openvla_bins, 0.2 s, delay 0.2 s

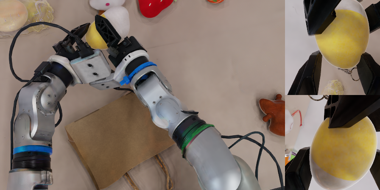R -70 -132 713, -56 -75 37, -36 -18 -92, 64. L -99 -113 712, 43 -70 57, 37 71 60, 40. Camera 817, 0 -35 -94

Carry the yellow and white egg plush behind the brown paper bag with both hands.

128 128 128 128 128 128 95 130 128 127 129 129 130 38
